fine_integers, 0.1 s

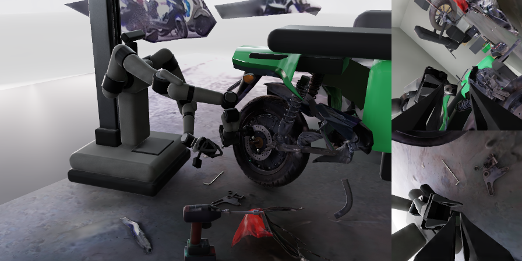R 498 -99 304, -28 54 -80, 47 -65 -60, 7. L 455 -86 260, 83 -55 7, 46 62 -64, 39. Camera 927 -1647 956, -33 88 -34, 94 35 0
49782,-9901,30375,-23869,-7358,1516,668,45521,-8612,25951,-915,15848,-10183,3912

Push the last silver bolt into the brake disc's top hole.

49772,-9892,30375,-23849,-7356,1526,0,46352,-8936,27201,-906,15709,-10240,4000
